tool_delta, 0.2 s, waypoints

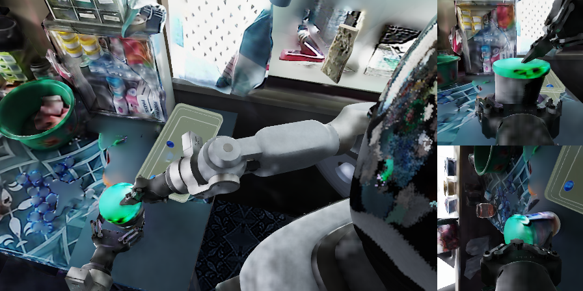R -228 720 303, -80 60 -5, 60 80 5, 0. L -238 802 326, 19 21 96, 98 0 -19, 89. Camera 873, 0 84 54, 100 0 0

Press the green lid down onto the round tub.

R502506500496500501500 L500500500500500500459
